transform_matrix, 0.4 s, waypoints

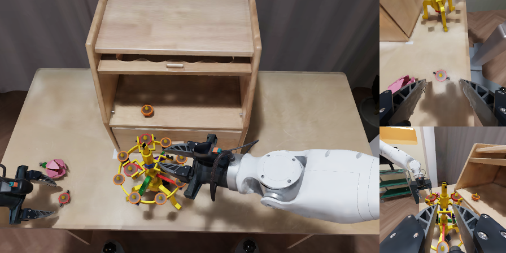R 381 12 255, 33 89 -33, 94 -35 0, 31. L 354 345 52, 13 -53 -84, -99 -8 -10, 75. Camera 94 -45 861, 52 -1 -85, -1 -100 0
right matrix: 0.110 0.938 0.329 0.381 0.310 -0.347 0.885 0.012 0.944 0.004 -0.329 0.255; gripper: 0.031
left matrix: 0.013 -0.992 0.127 0.354 -0.842 -0.079 -0.533 0.345 0.539 -0.099 -0.836 0.052; gripper: 0.075

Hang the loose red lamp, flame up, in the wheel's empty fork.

right matrix: 0.110 0.938 0.329 0.381 0.309 -0.347 0.885 0.012 0.944 0.004 -0.328 0.255
left matrix: -0.250 -0.967 -0.046 0.368 -0.946 0.254 -0.202 0.332 0.207 -0.007 -0.978 0.068
